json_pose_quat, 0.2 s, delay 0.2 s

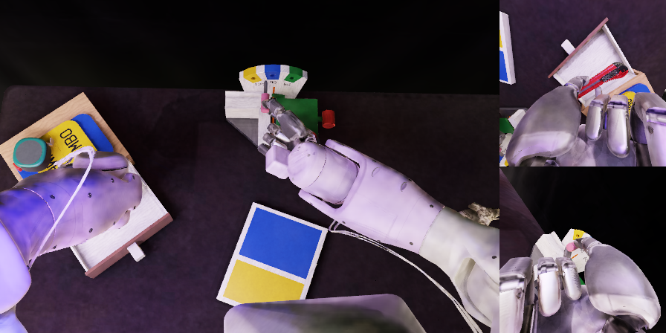R 615 25 132, 72 69 1, 0 0 100, 12, tips -52 -85 192, -47 -103 193, -28 -77 100, -9 -79 93, 10 -87 83. L 427 332 106, -35 15 -93, 72 67 -16, 23, tips -48 80 195, -48 112 196, -23 75 103, -3 77 97, 16 85 87. Camera 172 64 1050, 33 -1 -95, -2 -100 0
{"right": {"position": [0.615, 0.025, 0.132], "rotation": [0.279, 0.277, 0.648, 0.652], "gripper": 0.012, "thumb": [-0.052, -0.085, 0.192], "index": [-0.047, -0.103, 0.193], "middle": [-0.028, -0.077, 0.100], "ring": [-0.009, -0.079, 0.093], "little": [0.010, -0.087, 0.083]}, "left": {"position": [0.427, 0.332, 0.106], "rotation": [0.193, -0.405, -0.894, 0.004], "gripper": 0.023, "thumb": [-0.048, 0.080, 0.195], "index": [-0.048, 0.112, 0.196], "middle": [-0.023, 0.075, 0.103], "ring": [-0.003, 0.077, 0.097], "little": [0.016, 0.085, 0.087]}}

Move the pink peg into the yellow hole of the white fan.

{"right": {"position": [0.618, 0.048, 0.129], "rotation": [0.277, 0.279, 0.650, 0.651], "gripper": 0.000, "index": [-0.047, -0.102, 0.193]}, "left": {"position": [0.405, 0.314, 0.042], "rotation": [0.206, -0.259, -0.943, 0.035], "gripper": 0.000}}
